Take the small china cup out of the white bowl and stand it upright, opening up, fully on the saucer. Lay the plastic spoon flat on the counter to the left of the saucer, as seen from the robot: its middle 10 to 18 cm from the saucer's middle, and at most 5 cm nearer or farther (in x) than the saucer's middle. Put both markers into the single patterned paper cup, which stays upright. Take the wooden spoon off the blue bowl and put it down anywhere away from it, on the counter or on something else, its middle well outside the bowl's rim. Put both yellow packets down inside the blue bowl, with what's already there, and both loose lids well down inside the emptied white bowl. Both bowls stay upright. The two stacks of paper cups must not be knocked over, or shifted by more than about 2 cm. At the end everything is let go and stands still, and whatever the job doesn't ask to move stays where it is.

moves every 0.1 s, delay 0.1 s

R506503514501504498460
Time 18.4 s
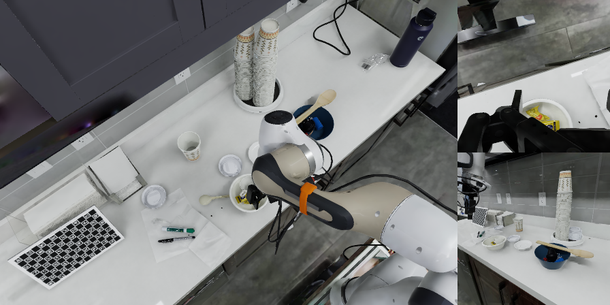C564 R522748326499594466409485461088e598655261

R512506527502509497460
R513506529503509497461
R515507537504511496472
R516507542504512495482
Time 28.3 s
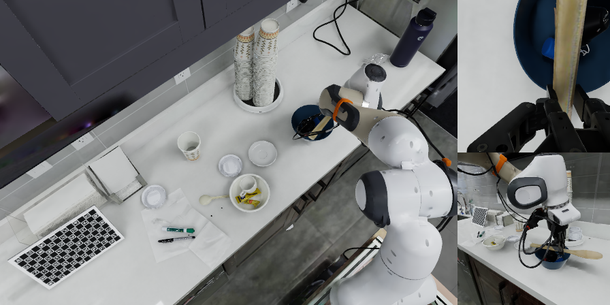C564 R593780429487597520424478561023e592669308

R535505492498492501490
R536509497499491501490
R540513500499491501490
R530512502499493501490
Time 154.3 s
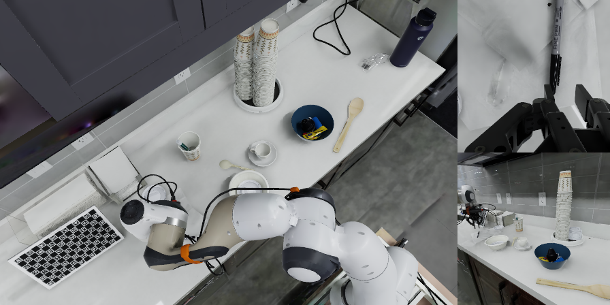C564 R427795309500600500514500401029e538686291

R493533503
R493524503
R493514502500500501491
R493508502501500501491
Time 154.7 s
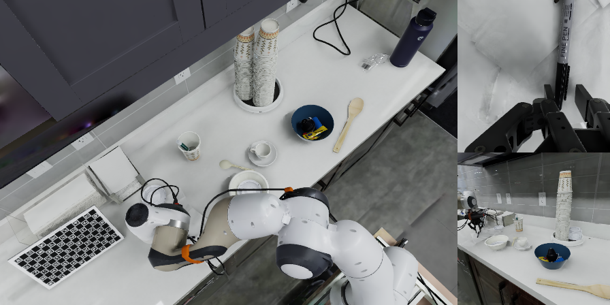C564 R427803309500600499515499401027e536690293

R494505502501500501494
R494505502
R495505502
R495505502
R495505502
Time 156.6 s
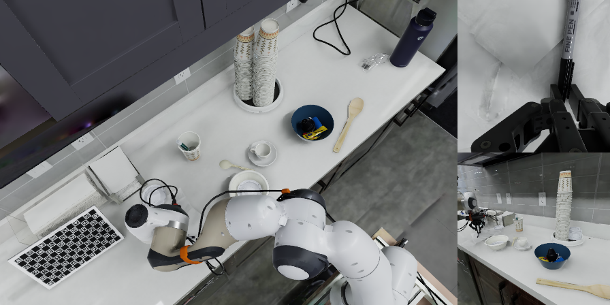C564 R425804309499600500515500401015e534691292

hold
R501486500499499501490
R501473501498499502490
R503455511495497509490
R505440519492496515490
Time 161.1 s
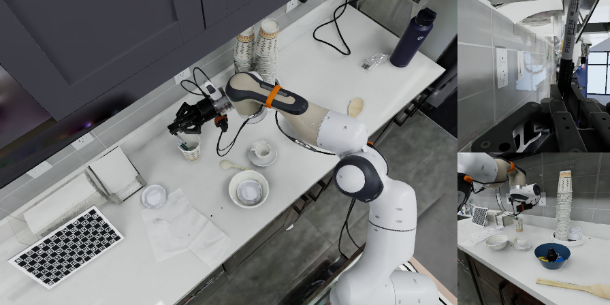C564 R438738390412523459542500409015e580701334

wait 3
R501515502
R502529506
R506542508
R508551509
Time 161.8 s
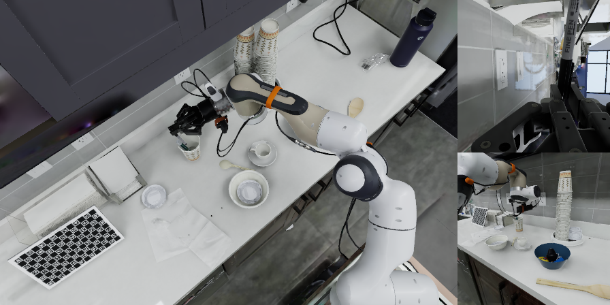C564 R439743391412523459542499409015e580703335

R508548508
R509546507
R509545506
R508541506502500498490
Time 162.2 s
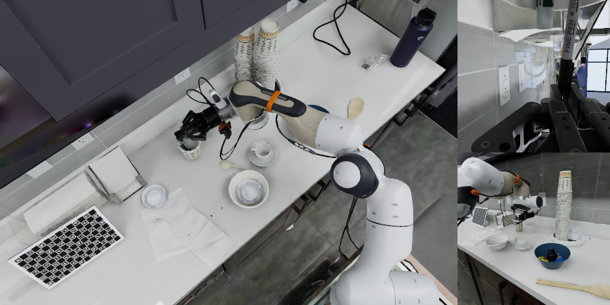C564 R441755392411521459542499409015e581708338

R507537505502500497490
R505529504502500497490
R504522504503500497490
R502515503503500497490
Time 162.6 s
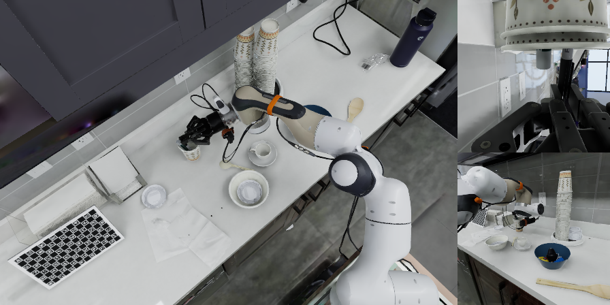C564 R443765393411520459542499409015e582712339

R502510503503500497490
R501508503503500497517
R501507503503500497517
R501507503503500497517
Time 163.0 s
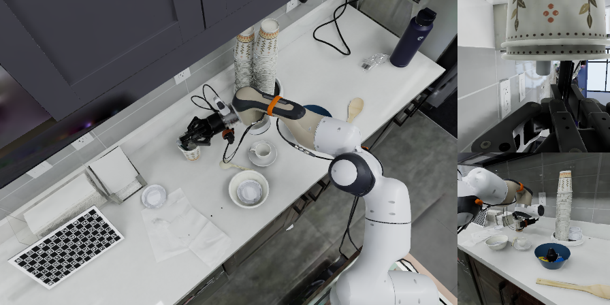C564 R443765393411520459542499409019e582713340

R501507503502500496508
R501507503502500496500
R500506502502500497500
R499503502
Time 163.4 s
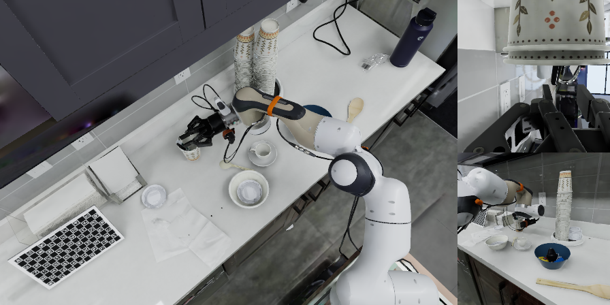C564 R444767394412522459542500409032e582713340

R498501501
R498500501
hold
hold
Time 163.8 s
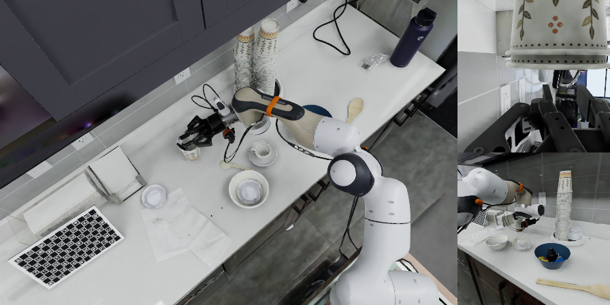C564 R444767394412523459542501409032e581713339

R512487505
R523476510
R528470505502500495500
R529469497504500492500
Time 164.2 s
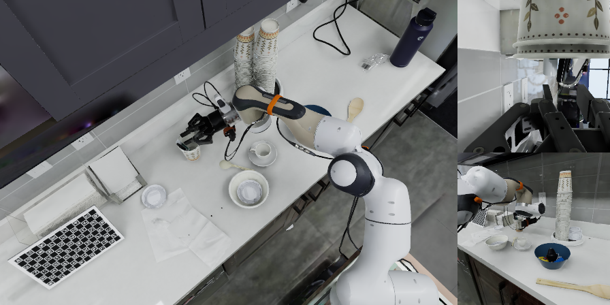C564 R445764397411525461541501409032e582711339

R519478475508499486500
R510489455510499482500
R505500457508500484500
R501509453510500482500
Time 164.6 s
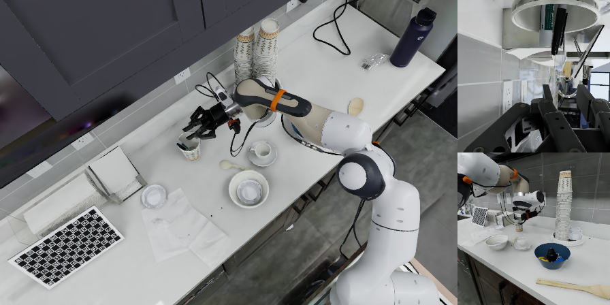C564 R448756394414536464540504409032e584700334

R500515453511501481500
R501516460509501483500
R498516457510502482500
R496517456512502481500
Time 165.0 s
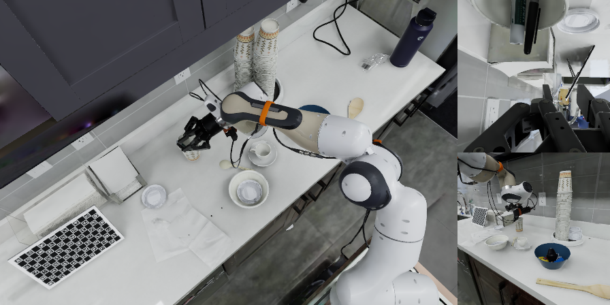C564 R445757383420552469541507409032e581688326

R498516462510501483500
R496517459511501482500
R495519458512502481500
R497518465510502484500
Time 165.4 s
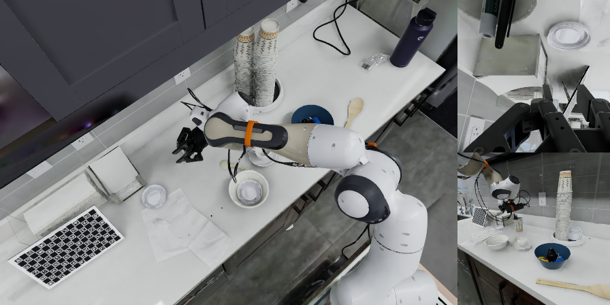C564 R440760372431569478541512410032e574680317

R494520462510502483500
R494522460511502481500
R496522467509502484500
R492523463510501483500
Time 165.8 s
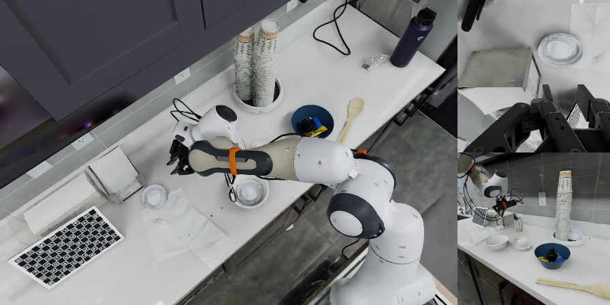C564 R435763362444582488542516411032e567676308

R491526462510501482500
R494525469508501485500
R489527466508501484500
R487529467509502482500
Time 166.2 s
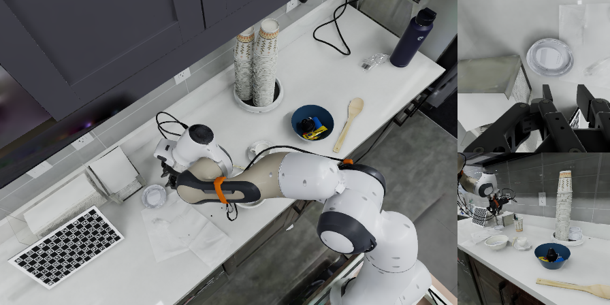C564 R432766354455589498543520412032e560674302

R490528473507501484500
R487530472506501484500
R487532477505501485500
R488535481505501485500
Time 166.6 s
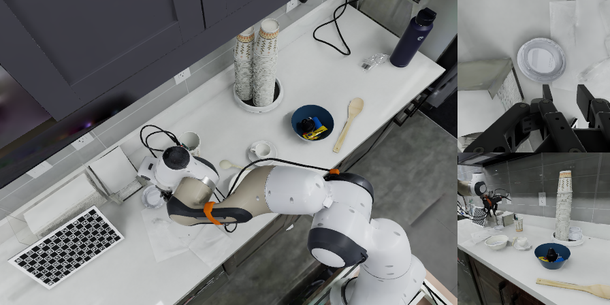C564 R427769345469595511545524414032e553676296

R488536483504500486500
R492532488501500489500
R493531490500500491500
R495529492500500491500
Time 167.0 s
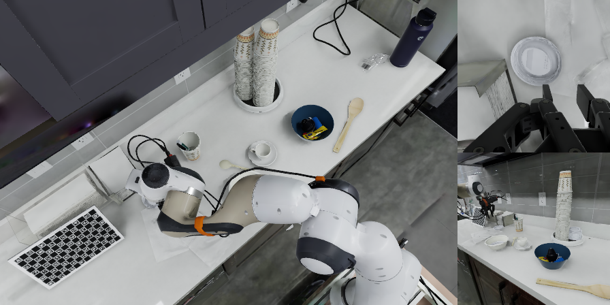C564 R423772341477596516546525415032e547679294

R497529492500500491500
R496529490500500491500
R496529489500500491500
R496529489500500491500
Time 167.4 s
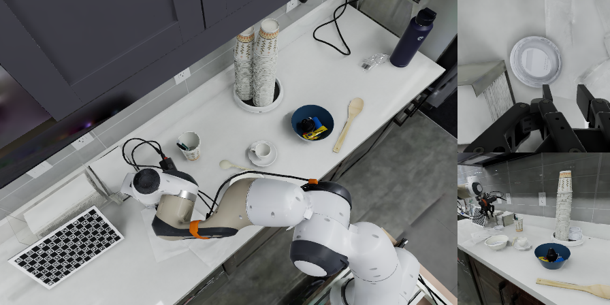C564 R421774340482596519547526415032e544681293

R497529489500500492500
R499527491499500493500
R501526493498500494500
R503524495498500494500
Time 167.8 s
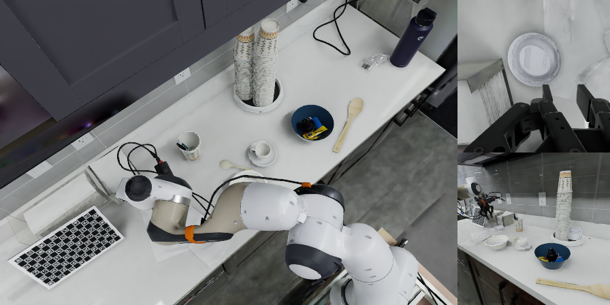C564 R420775339484596521547526416032e541683292

R504524495498499495500
R505524495497499495500
R505524493497499495500
R503521494497499496500
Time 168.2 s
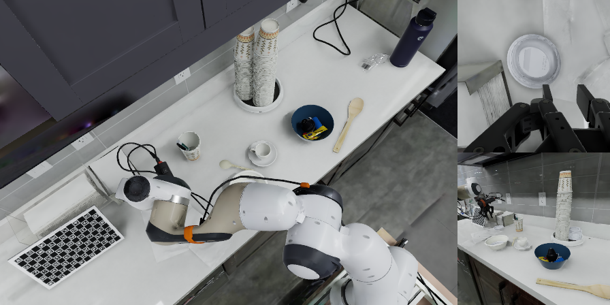C564 R421778339487597521548525416032e540684292

R501514495498499498500
R499506497
hold
R500496499
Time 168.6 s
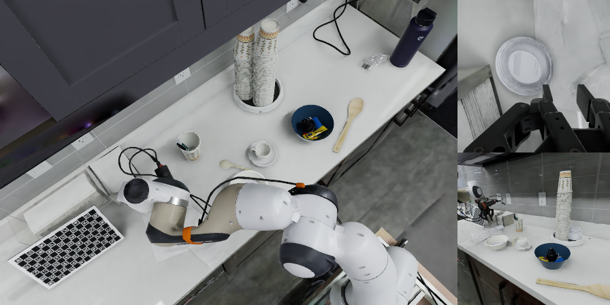C564 R420782338489597520548523415032e539686293

R501496500
R502498501
R503499501
R503500501
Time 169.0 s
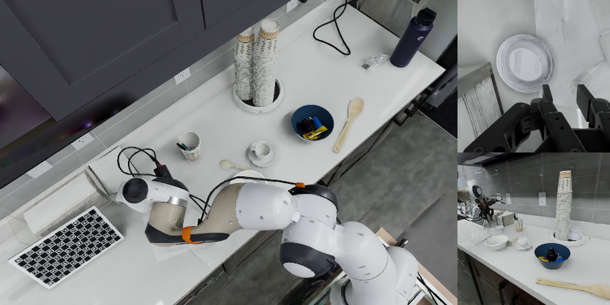C564 R420781338488597519548522415032e539686293

R503500499
R502500499
R502500498
R502500499
R503500499
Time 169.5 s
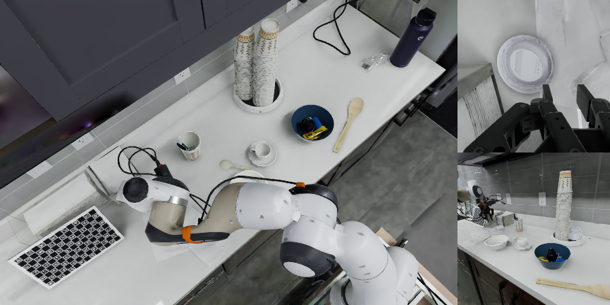C564 R420781338488597519548522415032e539686293

R503500499
R502500499
R502499499
R502498500
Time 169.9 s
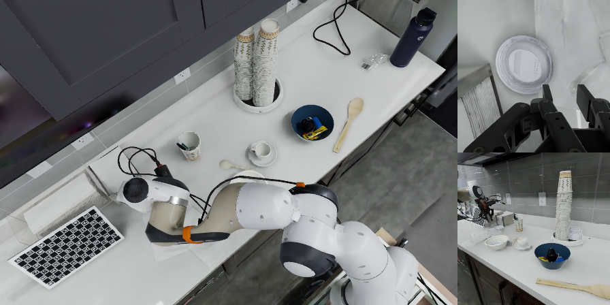C564 R420782338489598519549522416032e539686293

R501498500
hold
hold
hold
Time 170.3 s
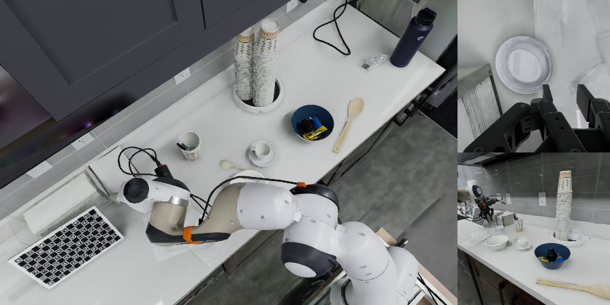C564 R421781337489597519549522416032e539686293

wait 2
R497515504
R496530508
R494531508
R491540511
